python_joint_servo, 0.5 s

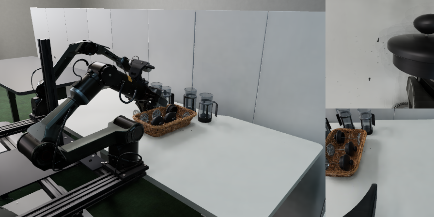R joints 1 -2 -28 -1 65 0, 107 -313 272, 85 1 -53, -1 -100 -2, 98. L joints -26 132 -93 -6 45 -33, 420 81 34, 11 -15 -98, 15 -97 17, 4. Camera -487 -923 558, 68 64 -35, 69 -72 1
right.servo_j([0.026, -0.037, -0.489, -0.020, 1.131, -0.003])
right.gripper.move(0.098)
left.servo_j([-0.457, 2.300, -1.630, -0.099, 0.794, -0.580])
left.gripper.move(0.004)

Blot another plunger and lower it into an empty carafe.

left.servo_j([-0.449, 2.179, -1.652, -0.074, 0.909, -0.741])
left.gripper.move(0.000)
